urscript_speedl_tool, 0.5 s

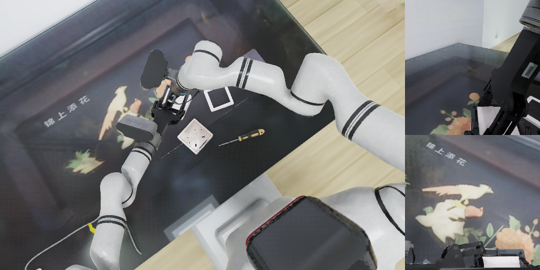R -107 757 272, -34 93 12, 33 0 94, 57. L -101 764 245, 29 48 82, 94 0 -33, 65. Camera 841, 0 98 19, 100 0 0

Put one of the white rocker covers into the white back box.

speedl(in_tool([0.021, -0.001, -0.047, 0.00, 0.01, 0.00]), a=5) # right
rq_move(193) # right
speedl(in_tool([0.020, -0.001, -0.022, 0.00, -0.01, 0.00]), a=5) # left
rq_move(0) # left
